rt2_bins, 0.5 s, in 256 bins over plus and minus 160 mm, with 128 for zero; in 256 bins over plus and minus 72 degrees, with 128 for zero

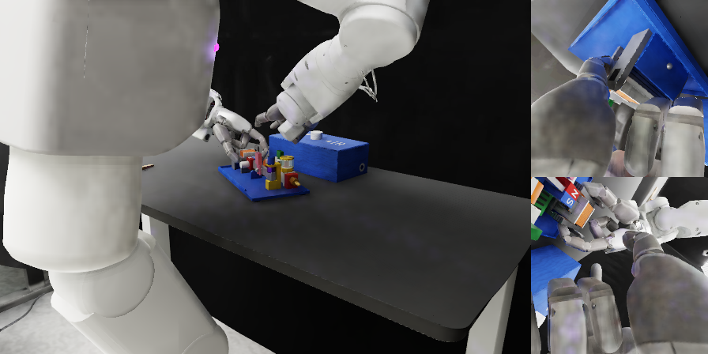R 416 6 138, -12 83 -55, -97 3 24, 46, tips -46 -72 198, -43 -127 198, -19 -80 97, 0 -82 92, 20 -87 81. L 422 79 43, -26 -51 -82, 89 -45 0, 58, tips -50 68 199, -49 137 200, -17 78 100, 1 80 93, 21 82 84. Camera -416 -699 347, 73 62 -30, 65 -76 0

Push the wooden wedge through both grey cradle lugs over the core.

0 128 128 128 128 128 128 125 128 128 128 128 128 128 128 128 128 128 128 128 128 128 128 128 128 128 128 127 128 73 127 125 128 127 130 128 128 128 128 128 128 128 128 128 128
